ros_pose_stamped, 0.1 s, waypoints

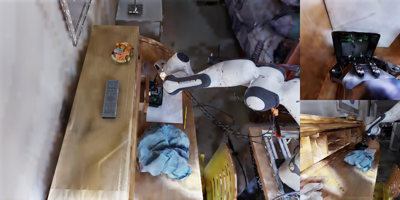R 690 -486 94, 42 -13 -90, 4 99 -13, 28. Camera 701 466 1209, 0 -62 -79, -100 -2 1
pose: {position: {x: 0.6904, y: -0.4861, z: 0.0943}, orientation: {x: 0.008, y: 0.974, z: -0.066, w: 0.217}}
gripper: {position: 0.0276}

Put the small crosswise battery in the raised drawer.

pose: {position: {x: 0.6945, y: -0.5007, z: 0.0728}, orientation: {x: 0.035, y: 0.981, z: -0.049, w: 0.186}}
gripper: {position: 0.0331}
